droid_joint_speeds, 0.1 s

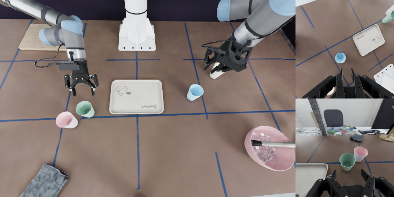R joints 24 -78 105 -61 60 72, 512 -271 103, 73 -1 -68, -1 -100 0, 88. L joints -56 -113 -114 -77 -134 -17, 475 318 251, -8 -12 -99, -50 -85 14, 32. Camera 807 3 704, -40 7 -91, 6 100 5

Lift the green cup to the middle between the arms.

[0.11, 0.18, -0.41, 0.25, 0.09, -0.07, 0.01, 0.00, 0.00, 0.00, 0.00, 0.00, 0.00, 0.64]
